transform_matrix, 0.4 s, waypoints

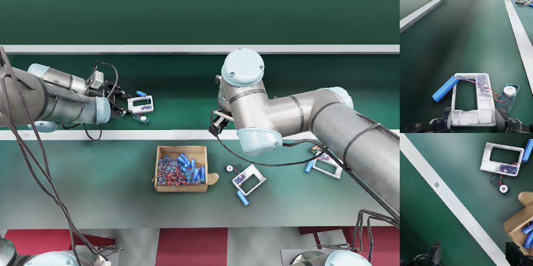R 417 -80 161, 21 0 -98, -75 65 -16, 87. L 566 253 11, 11 -73 -68, -98 -17 2, 63. Camera -2 5 869, 47 -1 -88, 0 -100 0
right matrix: -0.632 -0.746 0.211 0.417 -0.763 0.646 0.000 -0.080 -0.136 -0.161 -0.978 0.161; gripper: 0.087
left matrix: 0.134 -0.985 0.113 0.566 -0.662 -0.174 -0.729 0.253 0.737 0.024 -0.675 0.011; gripper: 0.063

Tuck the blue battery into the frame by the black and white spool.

right matrix: -0.632 -0.760 0.152 0.490 -0.767 0.641 0.010 -0.017 -0.105 -0.110 -0.988 0.165
left matrix: 0.135 -0.984 0.113 0.566 -0.662 -0.174 -0.729 0.253 0.737 0.023 -0.675 0.011; gripper: 0.050
